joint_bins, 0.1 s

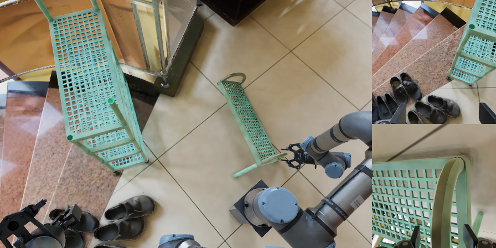R joints -177 -164 -105 -41 136 19, 75 -598 130, 69 48 -54, -69 66 -30, 56. L joints -44 -53 -111 -85 70 42, 375 290 864, 49 0 -87, -2 -100 -1, 88. Camera 158 38 1580, 26 -22 -94, -65 -76 0

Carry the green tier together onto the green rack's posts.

128 128 128 129 128 128 154 128 128 128 128 128 128 255
